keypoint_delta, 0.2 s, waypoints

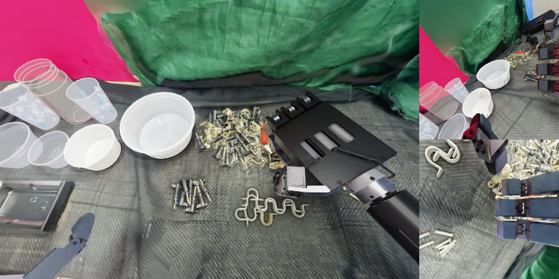R 149 376 145, 20 98 -4, -23 1 -97, 8, tips -111 -71 126, -93 -90 119, -63 -101 117, -41 -118 109. L -303 249 30, 3 35 94, 100 -2 -3, 114, tips -111 41 144, -161 175 130, -136 197 130, -110 216 121. Camera 418, -4 87 49, 100 5 0

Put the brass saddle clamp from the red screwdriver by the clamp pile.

R499502465498500494501500502t500500500i500500500r500500500 L500500500500500500500500500t499500500i501499501m500499500r500500500
